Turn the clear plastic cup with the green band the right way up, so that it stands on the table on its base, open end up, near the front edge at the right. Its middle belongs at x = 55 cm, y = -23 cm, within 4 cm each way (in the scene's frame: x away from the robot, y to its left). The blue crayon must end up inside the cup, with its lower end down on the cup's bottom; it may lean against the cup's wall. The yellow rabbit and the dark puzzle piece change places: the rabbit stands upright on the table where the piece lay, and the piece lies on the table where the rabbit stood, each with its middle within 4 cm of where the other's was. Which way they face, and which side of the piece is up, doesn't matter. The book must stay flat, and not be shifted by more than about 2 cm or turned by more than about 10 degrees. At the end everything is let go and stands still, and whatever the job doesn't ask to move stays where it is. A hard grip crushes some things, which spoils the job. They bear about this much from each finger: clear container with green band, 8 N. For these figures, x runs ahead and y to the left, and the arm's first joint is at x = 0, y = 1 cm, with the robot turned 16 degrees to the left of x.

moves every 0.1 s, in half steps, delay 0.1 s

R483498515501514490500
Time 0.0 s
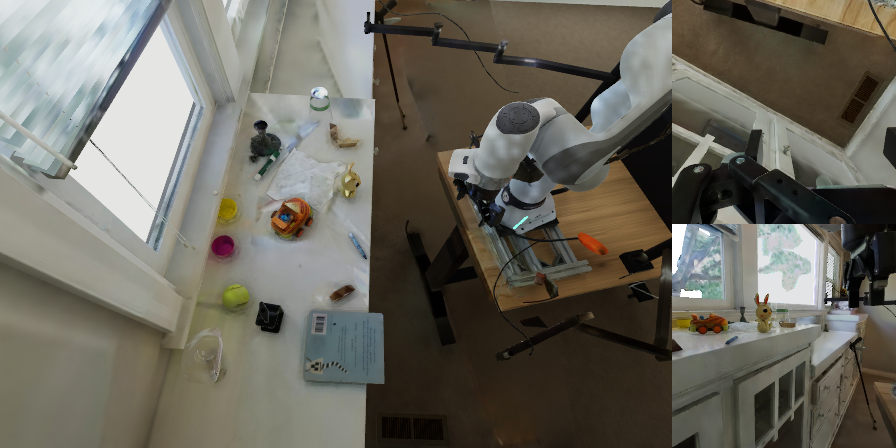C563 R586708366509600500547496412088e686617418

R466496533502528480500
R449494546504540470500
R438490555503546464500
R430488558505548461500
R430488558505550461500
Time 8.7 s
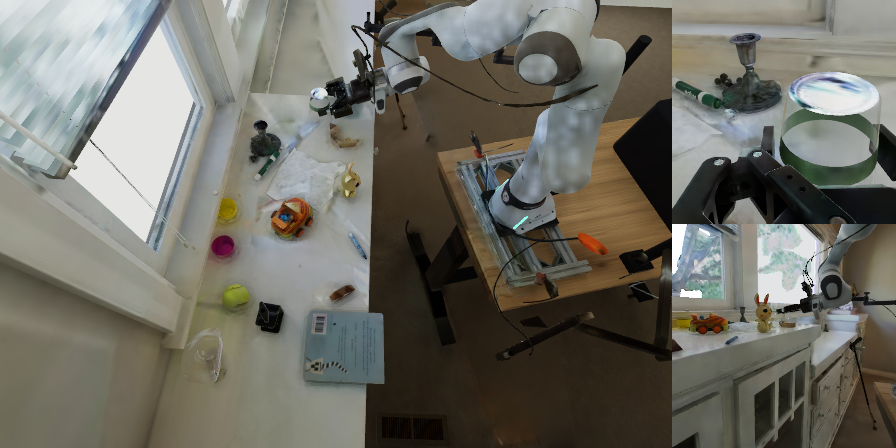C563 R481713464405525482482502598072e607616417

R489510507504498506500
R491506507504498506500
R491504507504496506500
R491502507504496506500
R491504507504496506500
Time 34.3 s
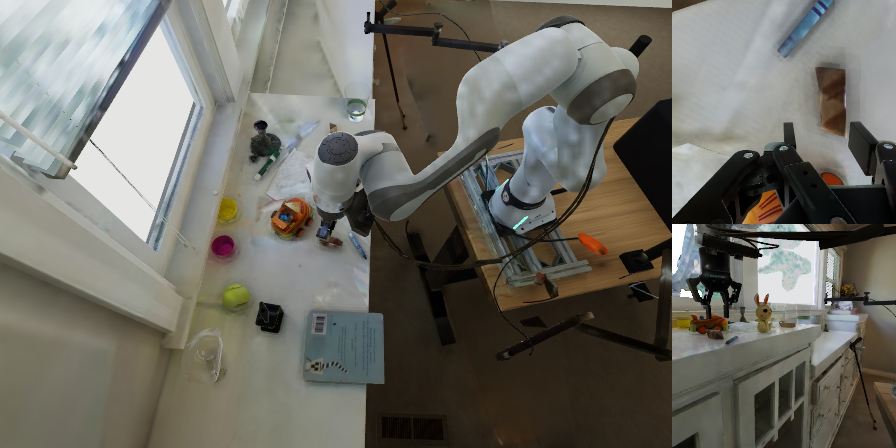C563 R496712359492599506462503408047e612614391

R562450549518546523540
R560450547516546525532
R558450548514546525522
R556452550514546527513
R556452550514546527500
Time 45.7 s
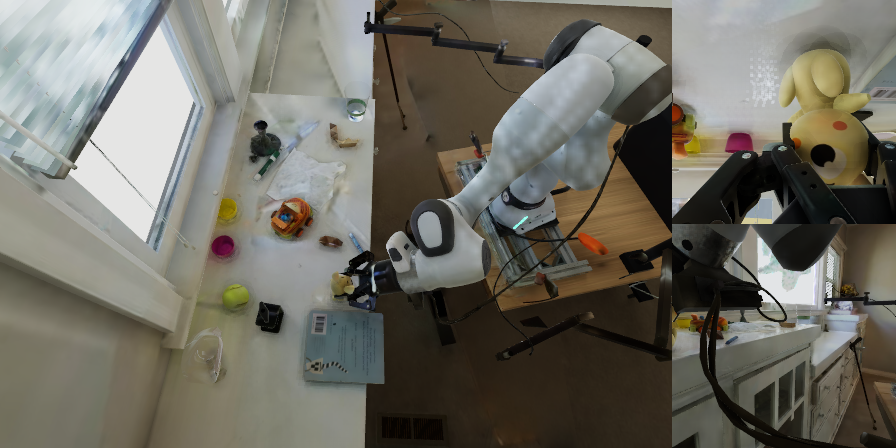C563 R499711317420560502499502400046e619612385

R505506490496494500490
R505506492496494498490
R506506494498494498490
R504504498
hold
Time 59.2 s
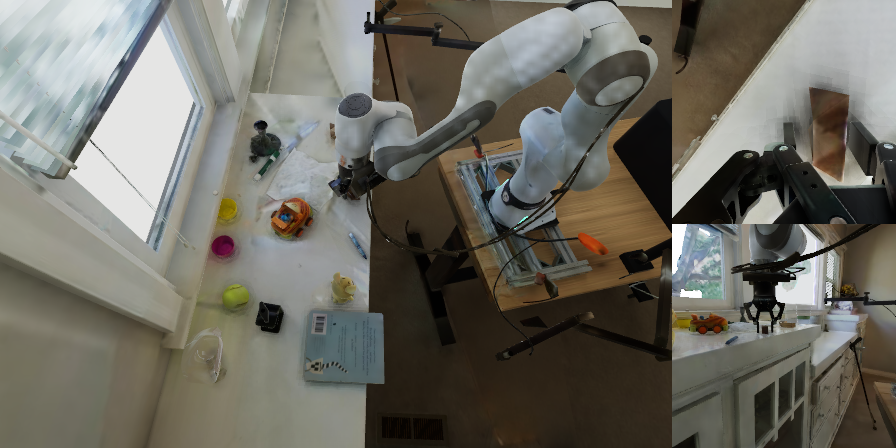C563 R509727393500600500419500442045e618610398

R504498496
R500496498
hold
hold
hold
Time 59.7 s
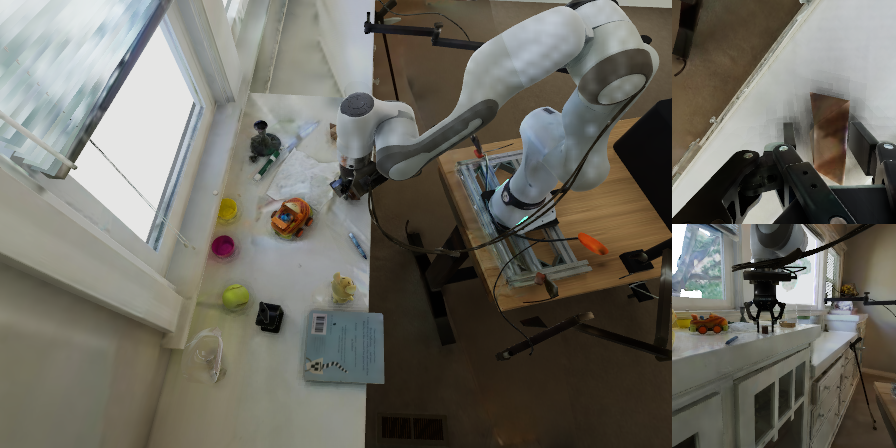C563 R510727393500600500419500441045e618610398

hold
hold
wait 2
R500474500
R498448500
R499428492496502496518
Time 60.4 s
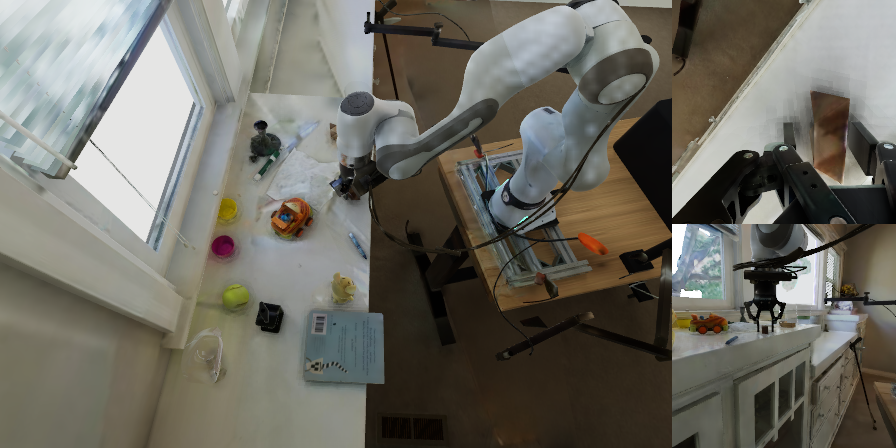C563 R509725393499600499419499441045e619610399

R501416484493502492518
R501432462483504485515
R500454444472506478506
R496476428464508473500
R492492426463508469500
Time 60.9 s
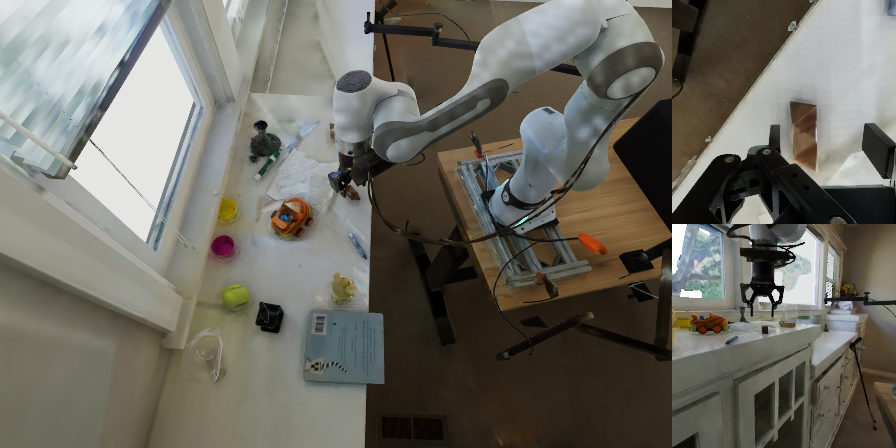C563 R511713384506599485418496444063e620609400

R484500425463506467500
R480504425463506467500
R480506447476504476500
R480506453478504478500
R484502455480502477500
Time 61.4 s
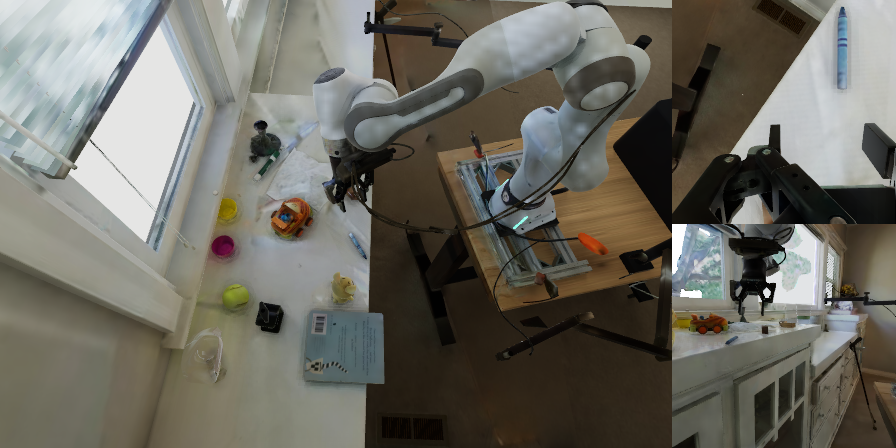C563 R510712372519591462415496448063e612613397

R488498453478502478500
R488500469485502483500
R486504475489502485500
R490504479491502485500
R492504477491502485500
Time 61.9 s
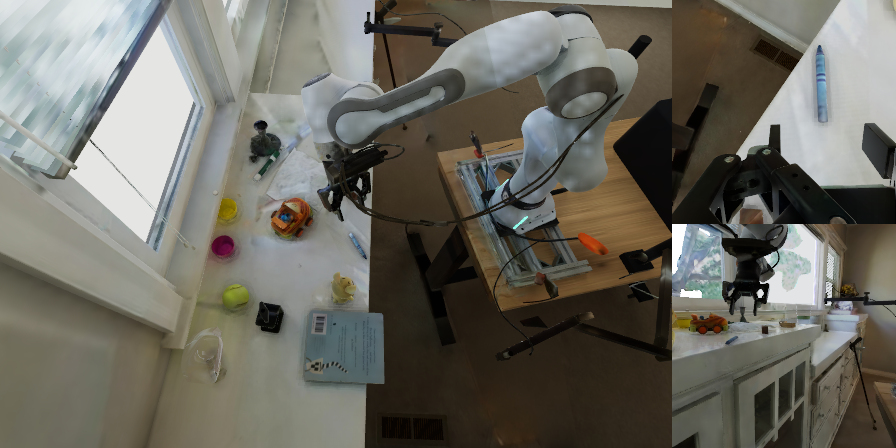C563 R509711364525583450413496450063e606615396

R492504479491502487500
R490504481491502487500
R493504483493500487500
R493504483493500487500
R493506489495500488500
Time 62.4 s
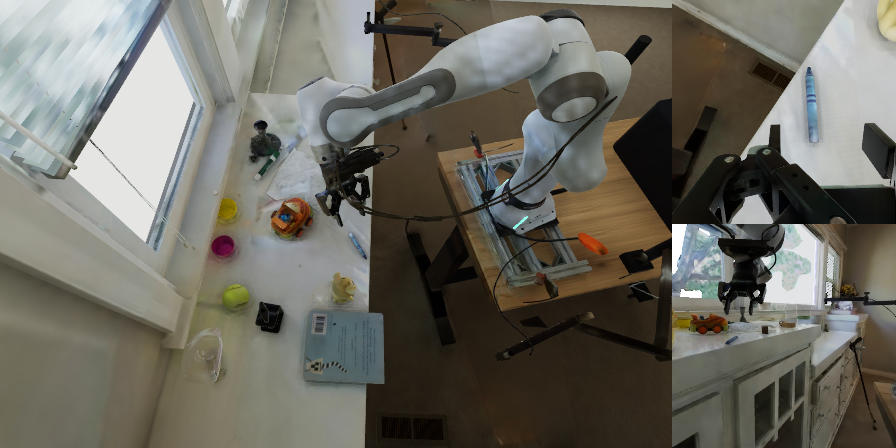C563 R509710360528578444413497452063e604617395

R493508492497500490500
R494508498501500492500
R494506500502500494500
R496506500504498494500
R496506500504498494500
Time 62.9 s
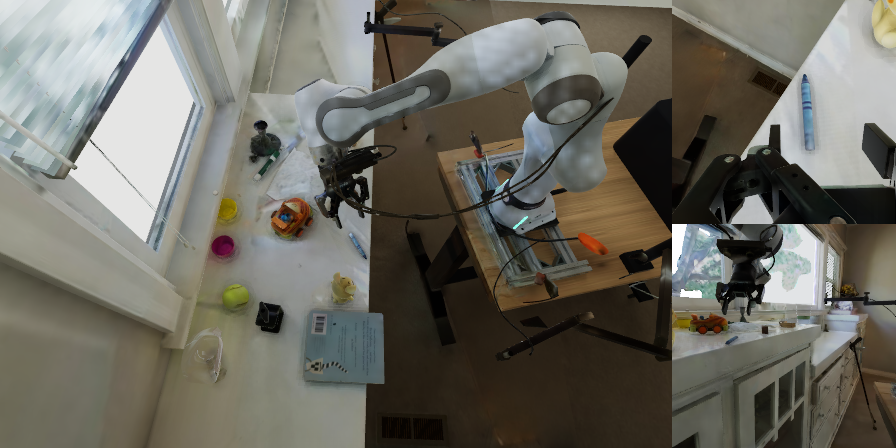C563 R509710359529576442412497452063e602618395

R496506502504500494500
R496508502
R496506504
hold
hold
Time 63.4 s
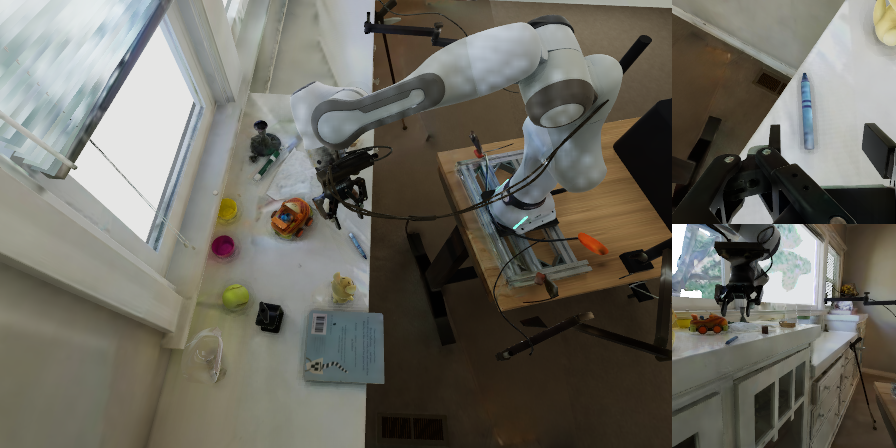C563 R508712359531576443413500451063e600619394

R502496502
R504496502
R504498502
R504500504
R504500504
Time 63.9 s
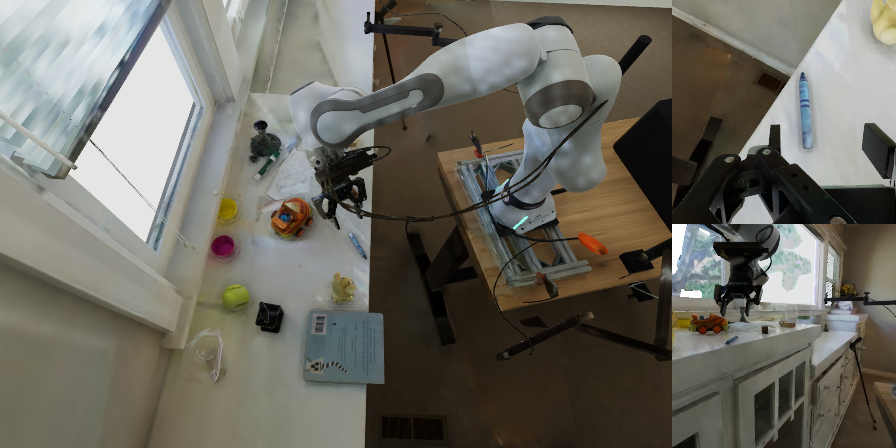C563 R508711359531576443412500452063e600620394

R509514493496498498466
R515530483492498497466
R520546474488498495469
R521558466483498493479
R514562471484498495489
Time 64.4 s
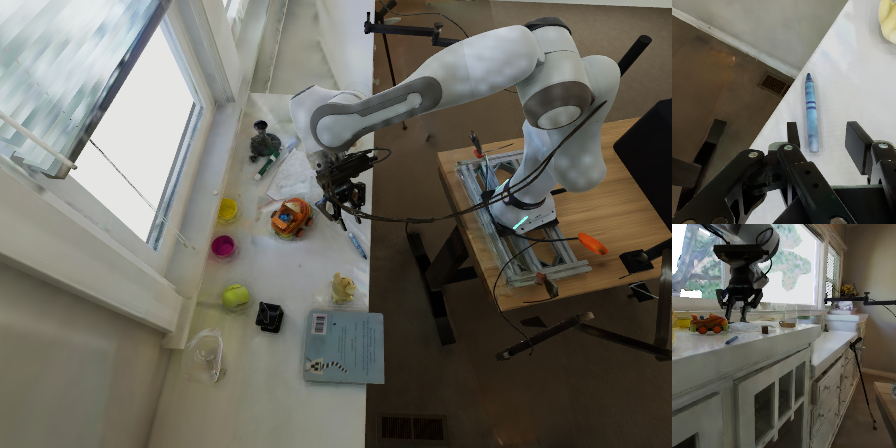C563 R510715358534574442413502451030e598621394

R506560479486498499500
R499548486490500501500
R495538490492502505500
R493528491492502505500
R493524491492502507500
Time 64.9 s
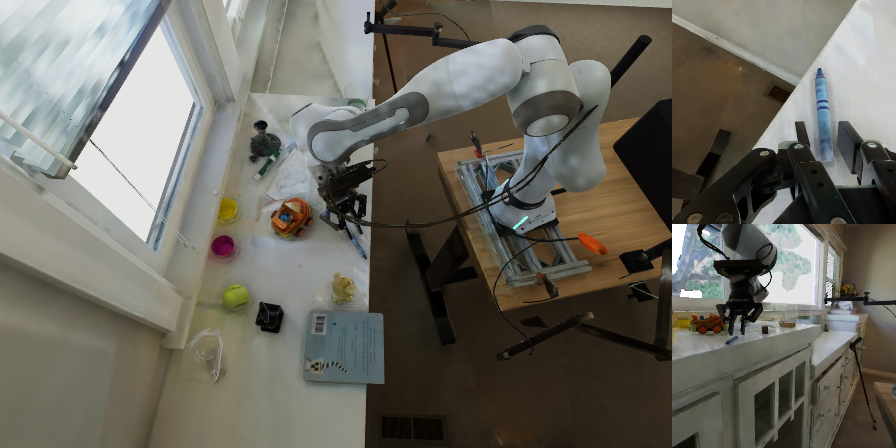C563 R512723356538571441414504450028e595623393

R491522491492502507500
R491522491492504507500
R491520491492504507500
R491518491494504506500
R491516493494504506500
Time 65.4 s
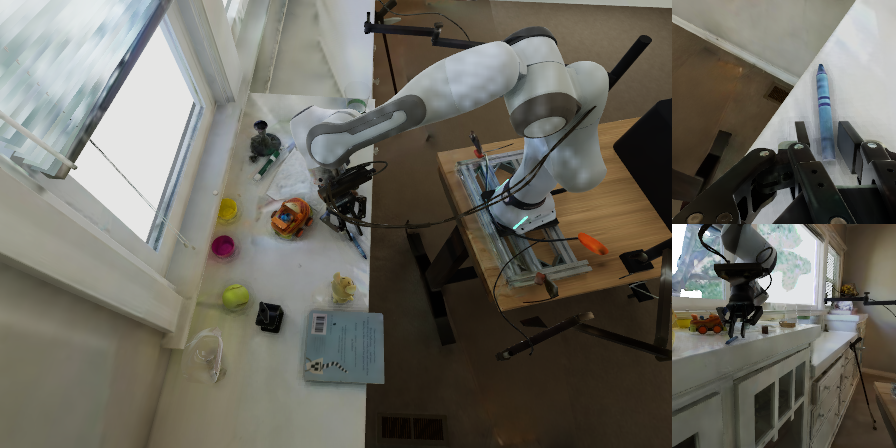C563 R512725356538571441414504449028e594624392

R491514491495504508500
R491514491494504506472
R491512491494502506472
R495510492494502506475
R500510498496502504485
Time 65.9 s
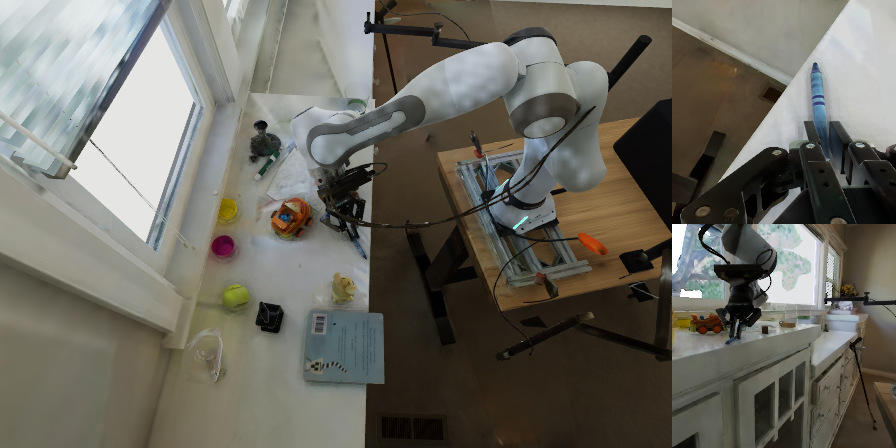C563 R511725355536571439413501450009e594624392

R502480500498500502491
R502452500500500502491
R502452500502500500491
R504454502
R506464502
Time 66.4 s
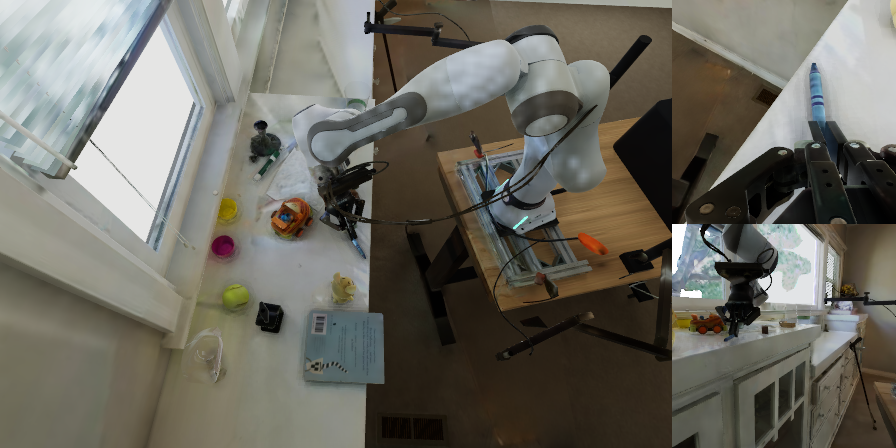C563 R510723355534570437413498451009e595623393

R508474503
R510480503
R510482503
R510482503
R508486503
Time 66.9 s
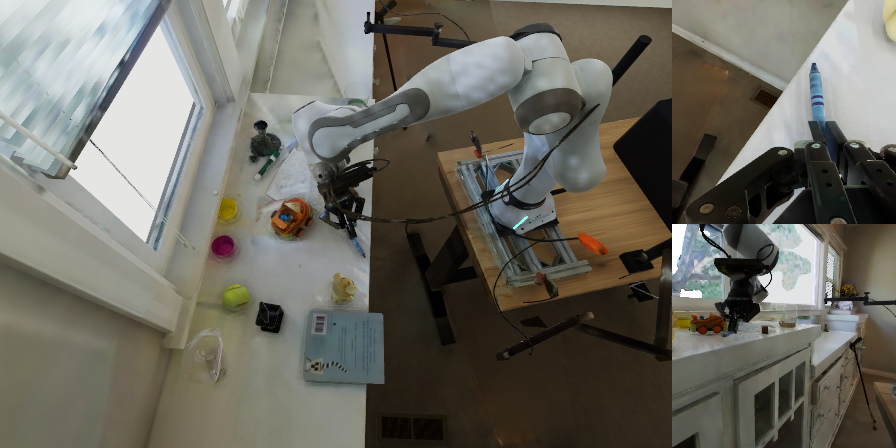C563 R510721355534570437413499451009e596622393

R504490504
R502496502
hold
R498504500
R496504500
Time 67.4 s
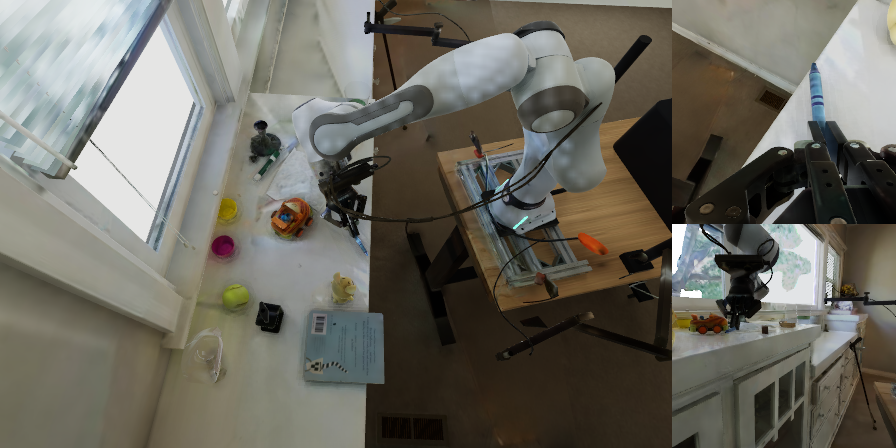C563 R511719355535570438413500451009e597622393

R496504500
R496504500
R496504500
R496504500
R496504500
R496504500
R496486524499488508491
R498468548499476516491
R500452570500466522491
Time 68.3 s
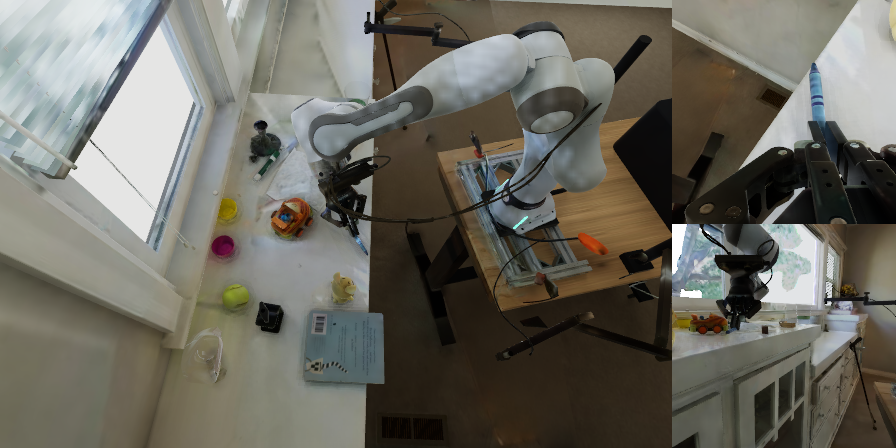C563 R511718357536572440415499447009e597622394

R498442580498462526491
R500436582496460528491
R505434584496458528491
R507436584496456528491
R507438584496456528491
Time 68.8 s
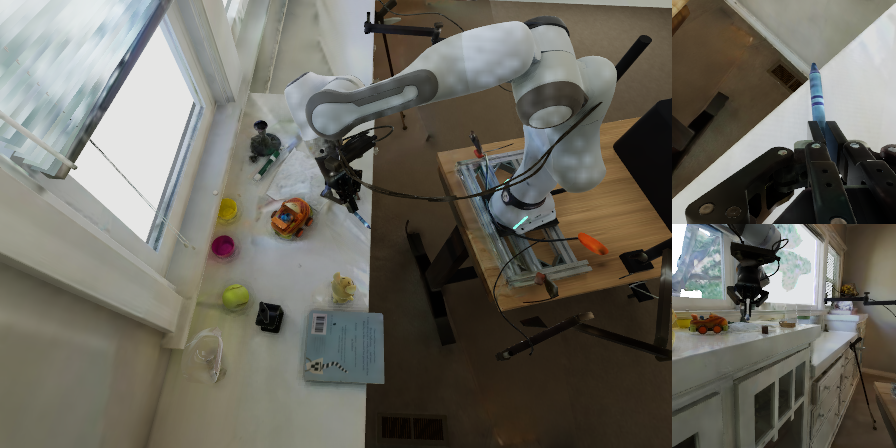C563 R510709373538578451431488428009e598620396

R507442584496456528491
R507444584496454530491
R507446584496454530491
R507448584496454530491
R507448584494452531491
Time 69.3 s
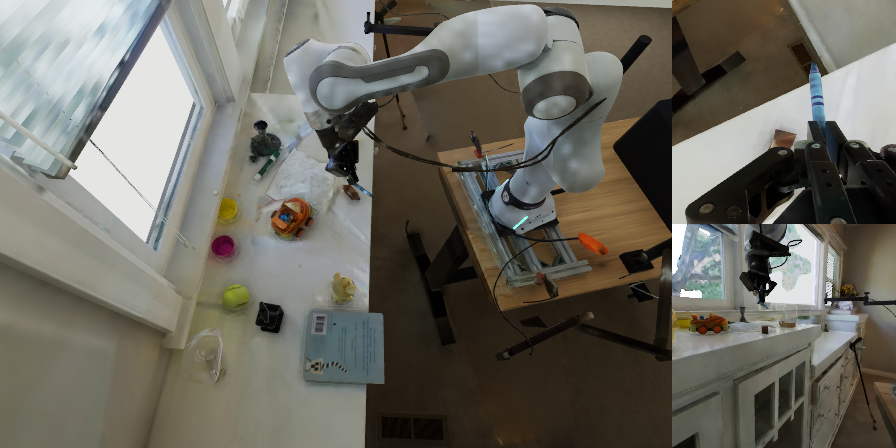C563 R510700389536585462455480413009e602618399

R507450586494452531491
R507452588494452531491
R507454588496450530491
R507456588496450530491
R505458586497450532491
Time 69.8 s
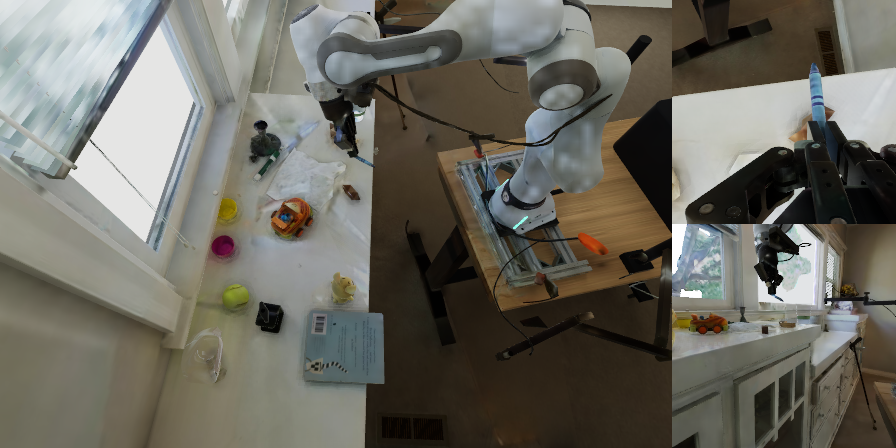C563 R511692406531591471486475404009e606615403

R503460586497450532491
R499464588497448534491
R497468591497448536491
R497472591497448536491
R499476590497448536491
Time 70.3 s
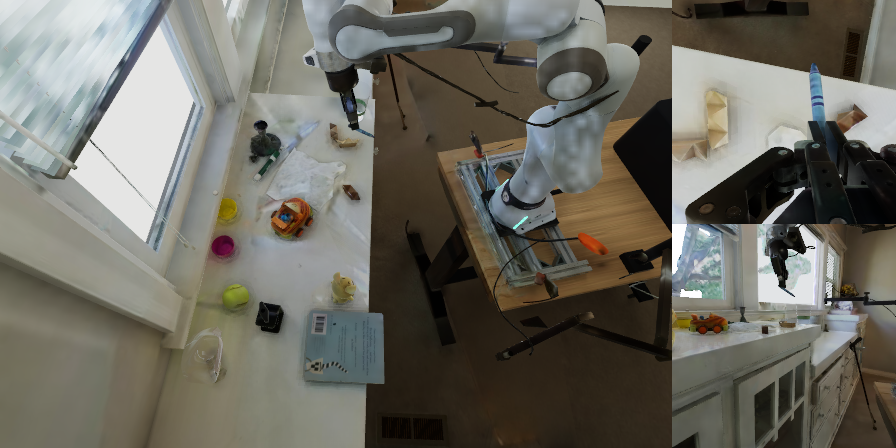C563 R511685423523595479518475405009e610613406

R501480588497446538491
R503484588497446538491
R505486586497446538491
R507490586497446538491
R505492586497446538491
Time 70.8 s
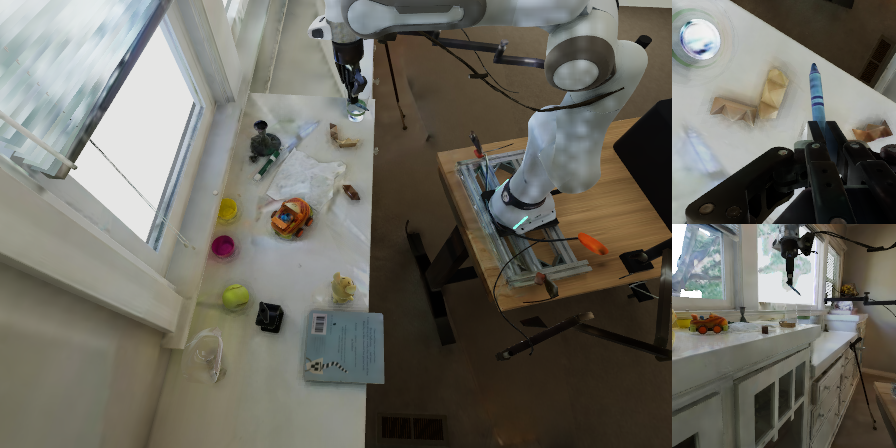C563 R510681442510598484550481415009e615611409

R506496556498460528491
R504498550498462526491
R501500542498464526491
R497500542498464526491
R498502530496472522491
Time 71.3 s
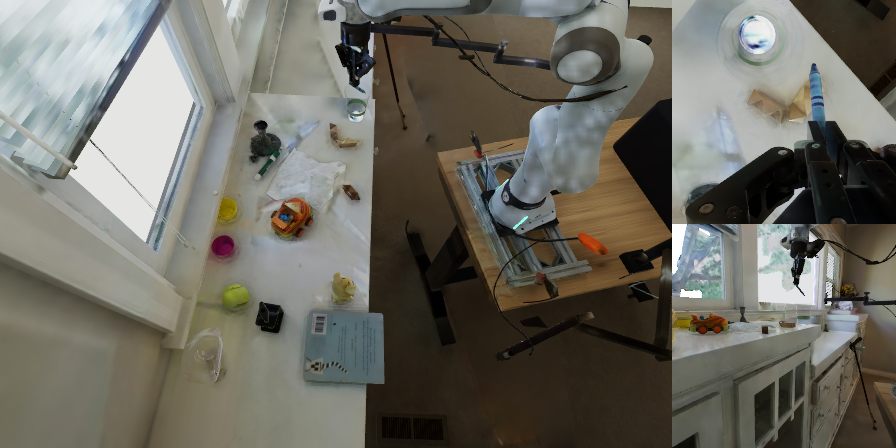C563 R511680455501599486569489429009e618610411

R498502524496476522491
R495500516494478521491
R495500512494480521491
R495500510494482521491
R495500510494484521491
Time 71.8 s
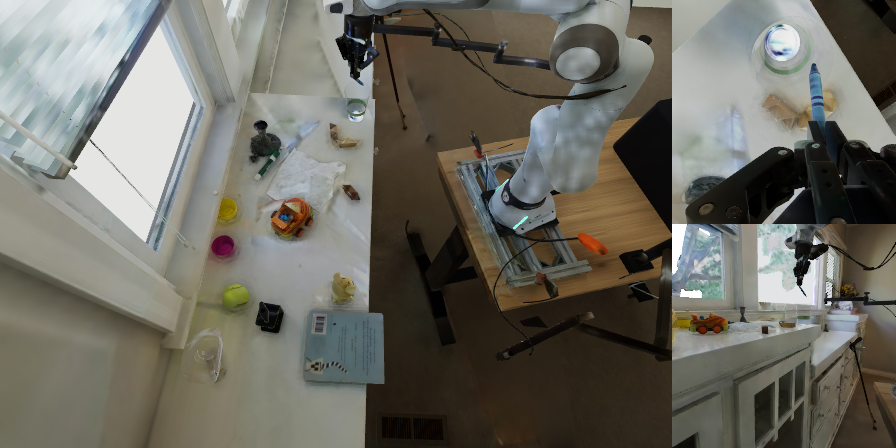C563 R511679461497599486577493437009e619610412

R495502508493484519491
R497500508493484519491
R494500506495484518491
R494500502495488516491
R494502496495492514491
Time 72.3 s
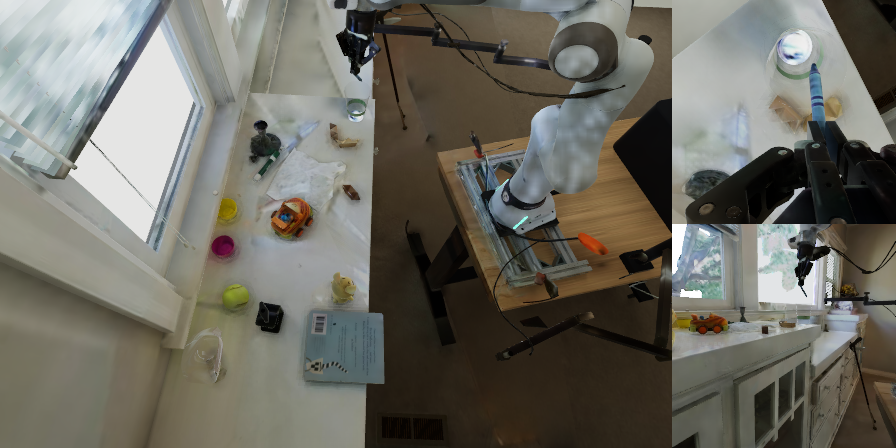C563 R511679464494599485581496442009e620610413

R493502491495494512491
R493502491495494512491
R493502489495494512491
R493502489495494512491
R497502490495496510491
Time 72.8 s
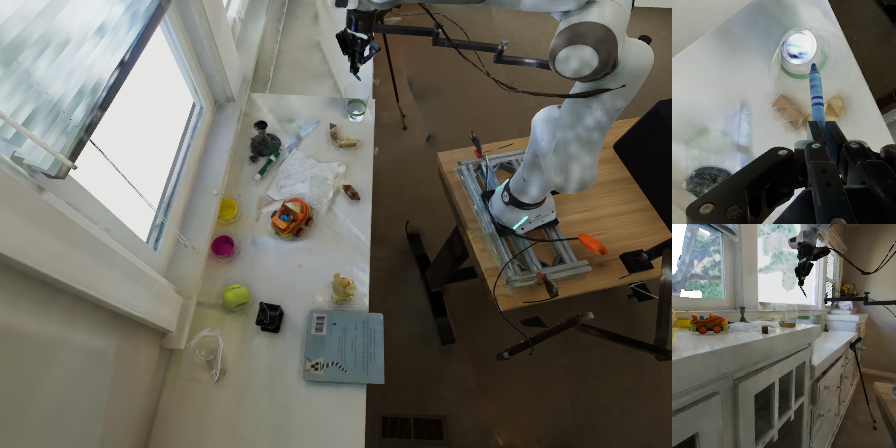C563 R511680464492598485582498443009e620610413

R501500492496498506491
R502498494
R500498496
hold
hold
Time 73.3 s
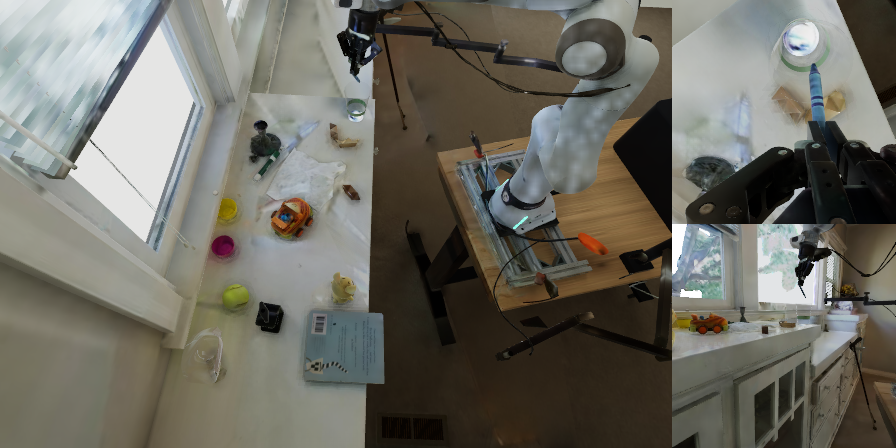C563 R511679463489598483583500444009e622609413

hold
hold
R498502504
hold
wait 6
R498496502
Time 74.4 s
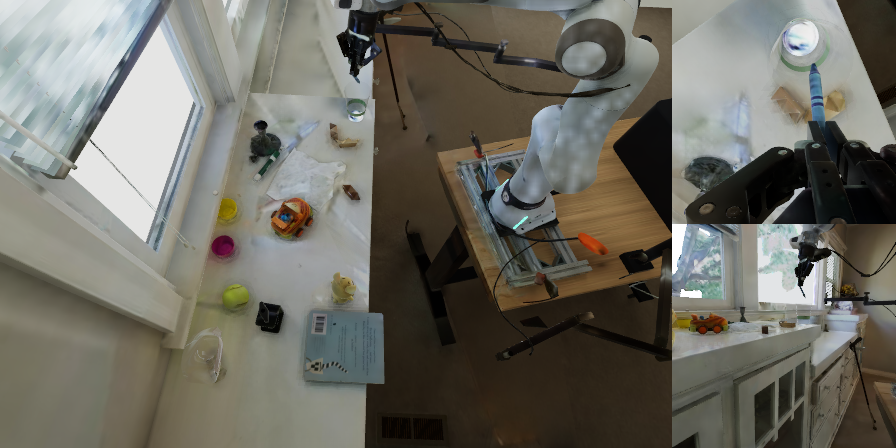C563 R511680463489598483583499444009e622609413

R498496502
R498496502
R500522506491500507491
R505548508481500514491
R509574511473500518491
R517592513470498520491
R517596507477498516491
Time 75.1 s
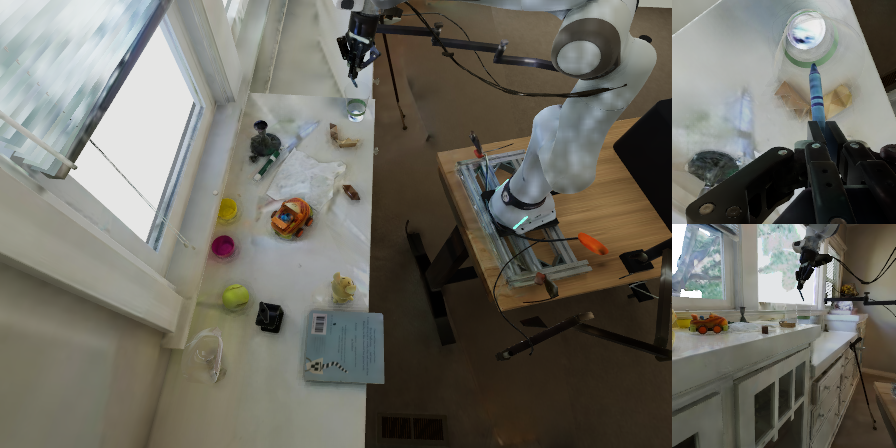C563 R510687465482594473582499443009e621610414

R512588499485498511491
R507568489492498507491
R503554484496496504491
R503544484
R503538484
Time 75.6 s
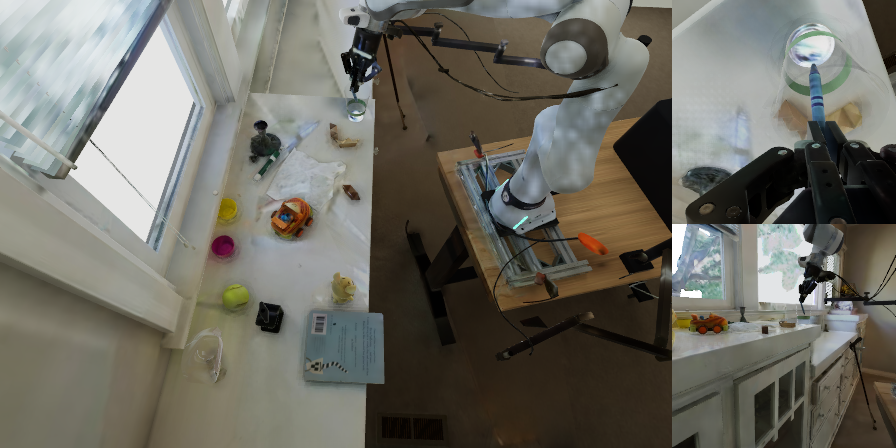C563 R511700466479592467582499443009e618611416

R503534484
R503532484
R503524484
R503522484
R503522484
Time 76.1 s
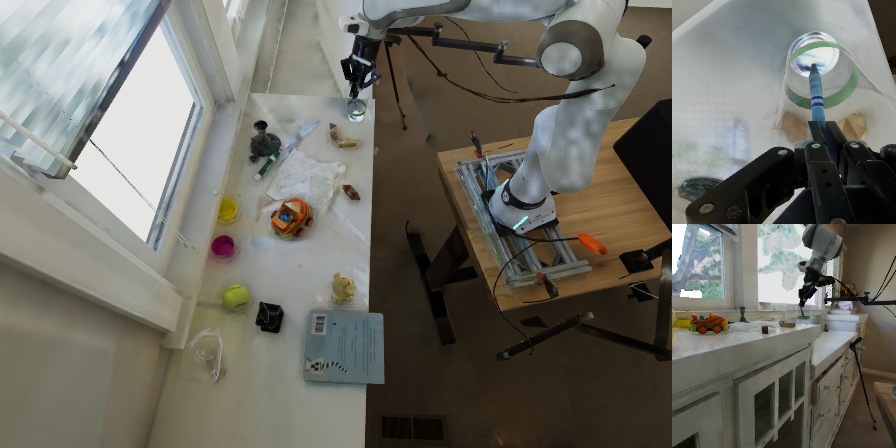C563 R511704466479592467582499443009e617611416

R503522484
R503522484
R503518484
R503512486
R503508486498498504514
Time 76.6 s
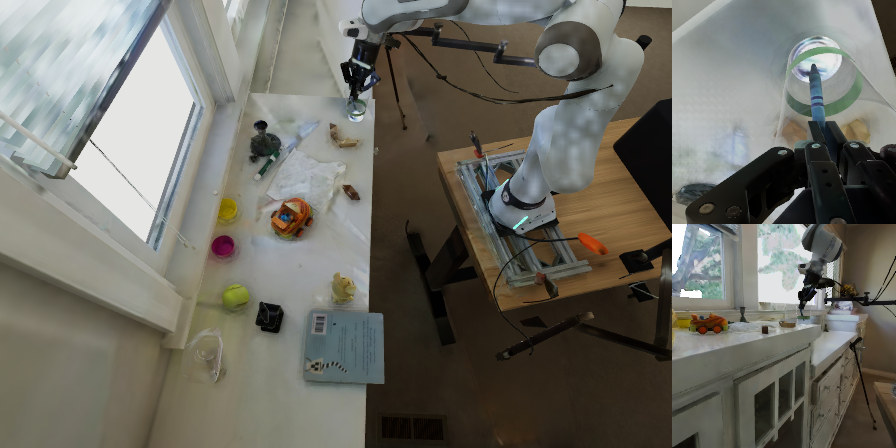C563 R511707466479592467582499443009e616612416

R505504486498498504509
R505504486498498504509
R507504485
R507504485
R505500488
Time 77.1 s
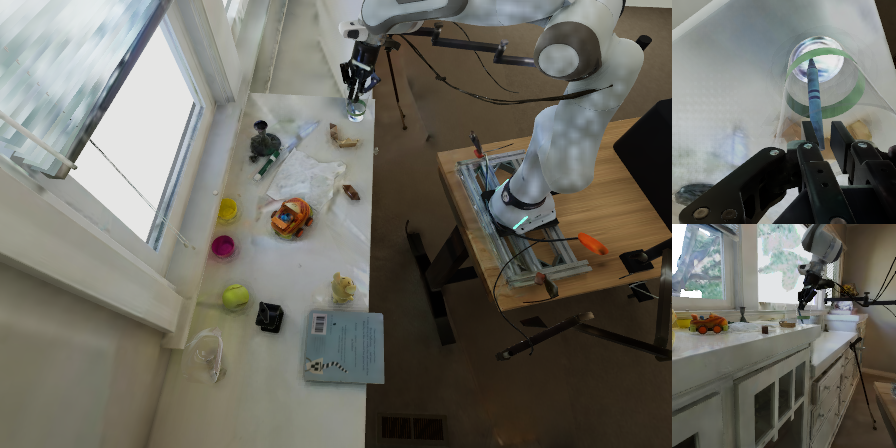C563 R511708465478592466583499444018e616612416

R505496492
R506494494
R504496498
R502496502
hold
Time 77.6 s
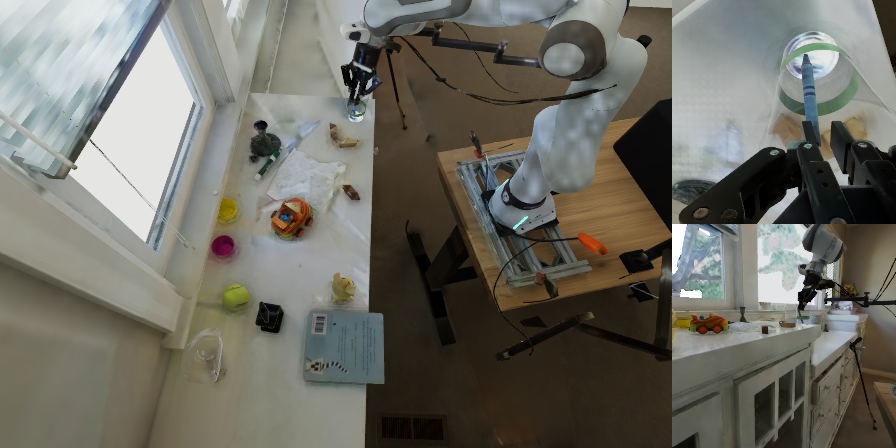C563 R512708464477591466583500444018e618611415

hold
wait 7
R503474508
R505444512
R509416517502498498540
R515396515500498496540
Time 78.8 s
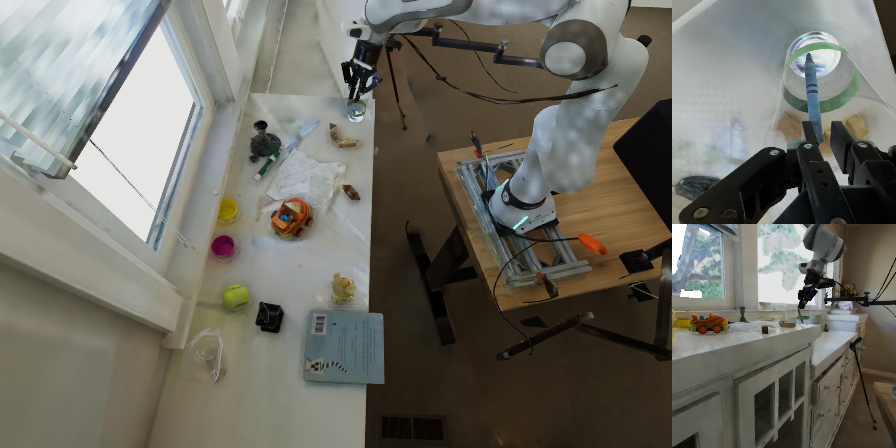C563 R511704465475591466583502444021e619611415

R521390514500500494540
R523390514500500494540
R521422510499502492540
R519454507499502492539
R514482505501502490530
